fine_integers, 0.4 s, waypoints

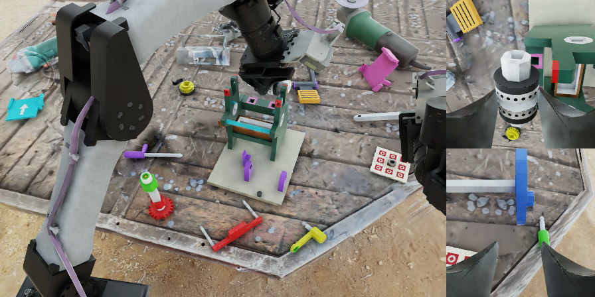R 365 -302 59, 88 -29 -36, -16 -92 35, 48. L 418 18 144, 10 -38 -92, -94 28 -21, 43. Camera -82 1 558, 61 15 -78, 15 -99 -8
36466,-30169,5931,23128,728,14865,4794,41759,1762,14366,17121,-23890,5638,4311

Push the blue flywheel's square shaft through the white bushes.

36411,-30176,5982,23123,679,14735,4712,40671,2963,13679,18065,-23769,5154,0
